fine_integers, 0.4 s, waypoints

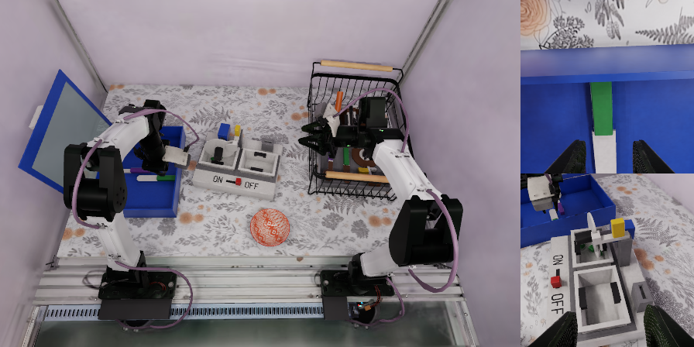R 349 -151 248, 33 85 -42, 93 -37 -1, 37. L 340 273 80, -1 -1 -100, -100 3 1, 28. Camera -165 8 937, 50 -4 -87, -2 -100 4
34949,-15131,24844,-18472,-12426,-11755,3714,33987,27337,8003,21828,-22489,4,2818

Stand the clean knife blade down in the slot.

34861,-15087,24842,-18513,-12472,-11724,3792,34387,27331,6603,22173,-22238,-143,2680
